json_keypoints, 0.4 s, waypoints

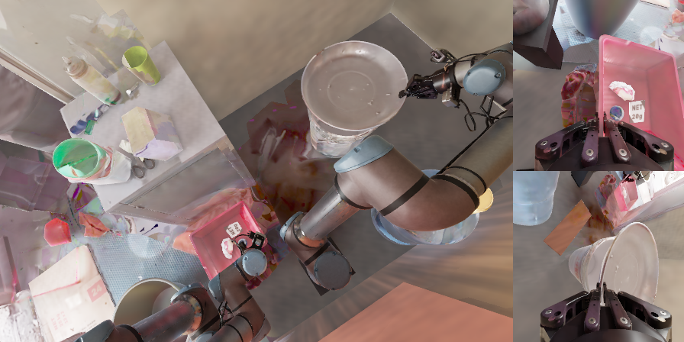R 348 -777 449, 47 38 -80, 57 55 60, 6. L 197 21 182, 16 18 -97, 98 4 17, 9. Camera 125 -167 1299, 31 -3 -95, -52 -84 -14
{"right": {"points": [290.9, -822.5, 544.8, 340.3, -784.5, 441.5, 355.3, -770.1, 457.3]}, "left": {"points": [178.1, -1.1, 298.3, 211.5, 21.4, 184.3, 182.9, 20.2, 179.4]}}

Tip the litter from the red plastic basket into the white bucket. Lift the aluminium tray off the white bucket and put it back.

{"right": {"points": [290.7, -822.2, 546.5, 342.0, -782.9, 444.9, 353.5, -771.8, 457.0]}, "left": {"points": [178.0, -2.0, 298.6, 207.1, 20.3, 184.0, 187.2, 19.5, 180.5]}}
